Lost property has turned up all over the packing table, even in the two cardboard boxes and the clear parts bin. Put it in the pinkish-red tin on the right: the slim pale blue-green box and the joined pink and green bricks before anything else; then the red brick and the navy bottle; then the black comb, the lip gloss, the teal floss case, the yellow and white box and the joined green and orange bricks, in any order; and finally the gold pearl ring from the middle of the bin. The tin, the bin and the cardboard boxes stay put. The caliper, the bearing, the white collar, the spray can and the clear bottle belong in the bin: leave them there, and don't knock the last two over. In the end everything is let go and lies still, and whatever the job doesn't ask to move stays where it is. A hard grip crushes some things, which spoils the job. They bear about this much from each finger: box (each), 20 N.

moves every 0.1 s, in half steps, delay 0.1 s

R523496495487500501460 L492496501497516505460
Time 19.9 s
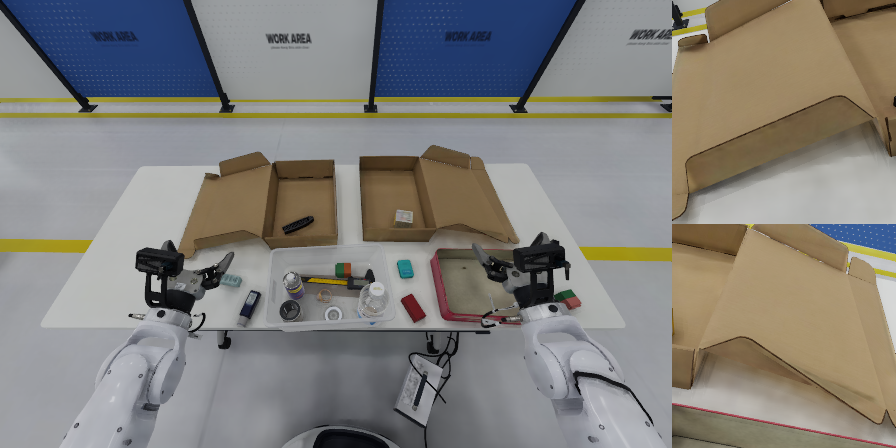C555 R588618327493499600597478506120e598611184 L426622325508504600598518491120e414609183

R546494491473498500460 L484490506491530509460
R564492486470498498460 L467490508492534511460
R566502483470500498465 L468498507491534513460
R567516481467500498476 L468512504490532515467
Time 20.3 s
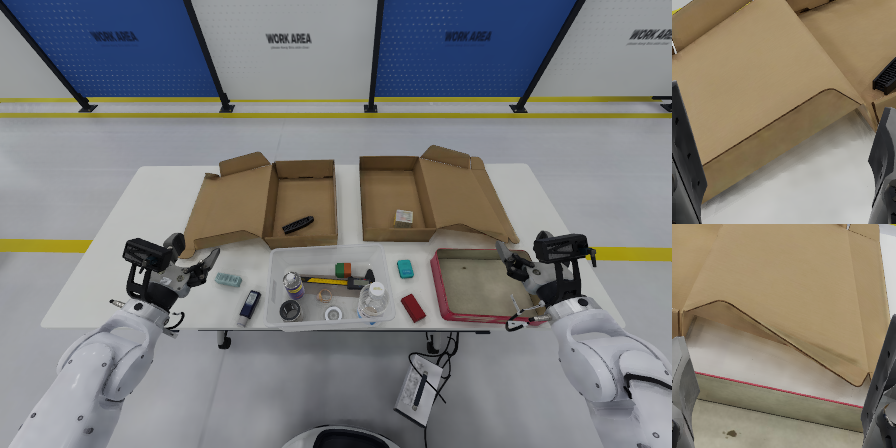C555 R598619325492521598598481512064e604608184 L423622325532512594591523466062e405604187

R567522481465500497489 L472514502491532513482
R567526481465500497500 L478522499488532514495
R566530483465500497500 L483528500487530515500
R566532483465500497500 L490530500487530518500
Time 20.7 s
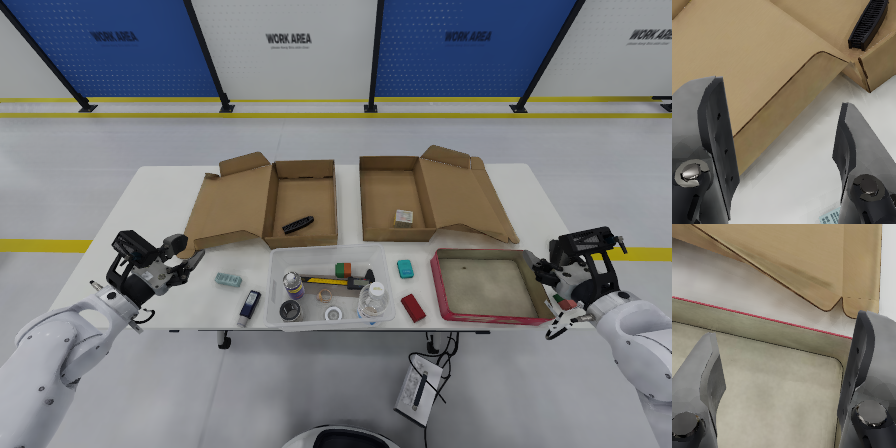C555 R611626320491545589597485517053e613602186 L420626325551523583578528444044e395596195

R566534483465500497500 L494532498487532518500
R564536482465500497500 L498530499487530518500
R563536484468500497500 L498530499486528520500e473458555
R562538482466500496500 L503530500486530520500e474454558
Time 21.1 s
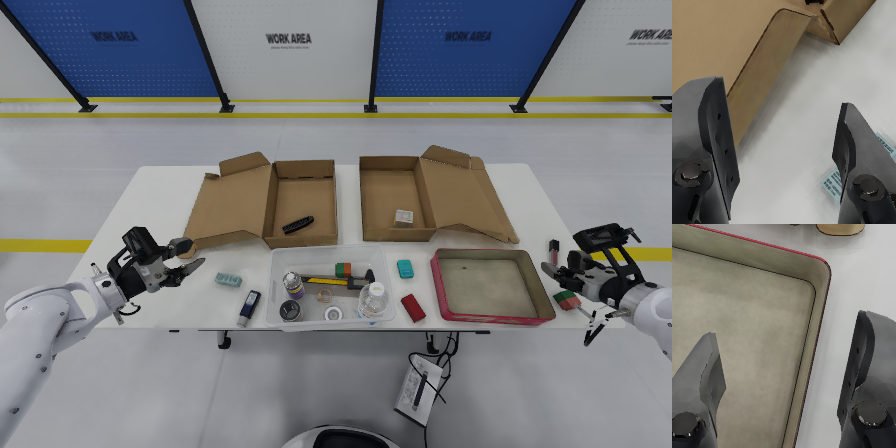C555 R623633317492566575597488521053e620597191 L420632324564537567560530426044e391590205

R558542480463500496500 L502534497485530524500
R557540482465500497500 L504532498485528524500
R557540482467500498500 L506526499487528522500
R559544478465500497500 L506526502487526522500e498460562
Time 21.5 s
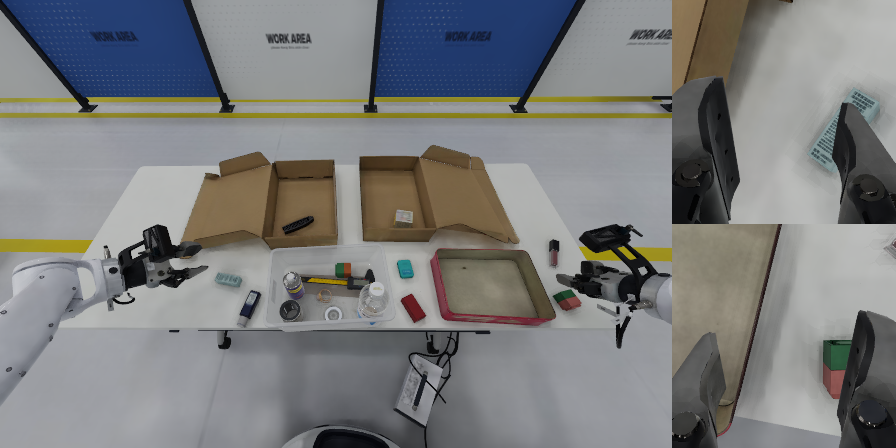C555 R634642312492583556597492525053e624591200 L421639323569555548537530412044e388583217

R559544478463502496500 L507528500485526524500e494444567
R554542479466502496500 L501526498485524524500
R543534484472500498500 L501524498488520521500
R534528487478500499500 L501518498491514516500
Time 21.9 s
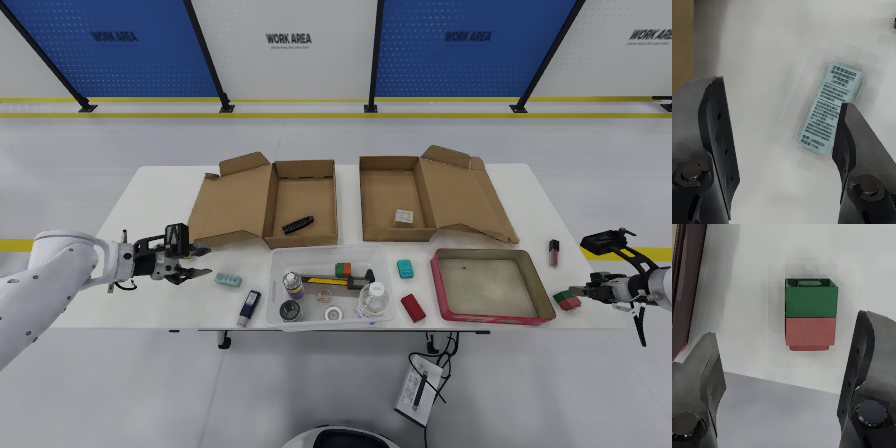C555 R644650308495593535596495526053e626588209 L423644323566568531518526405044e389575229

R516514494488500499500 L505522496491518520500
R504506498e509486504 L505526496487524525500
Re512484496 L506516499490516517500
R504502498 L500514500493512517500
